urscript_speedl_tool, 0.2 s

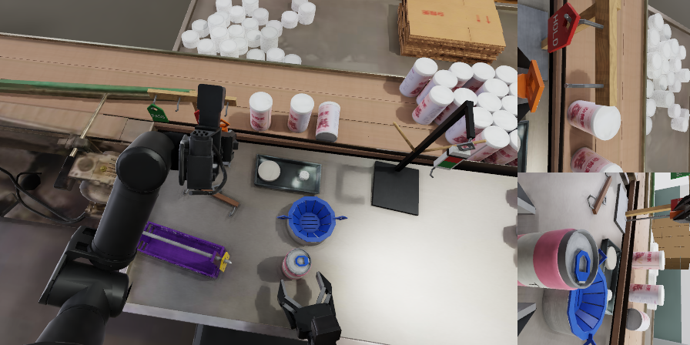R 99 726 64, -19 35 92, 98 0 21, 82. L -83 592 381, 10 71 70, 99 0 -14, 18. Camera 785, 0 90 43, 100 0 0

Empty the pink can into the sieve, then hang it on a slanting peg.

speedl(in_tool([-0.006, -0.003, 0.107, 0.00, 0.00, 0.00]), a=5) # right
rq_move(58) # right
speedl(in_tool([0.000, 0.000, 0.000, 0.00, 0.00, 0.00]), a=5) # left
rq_move(255) # left
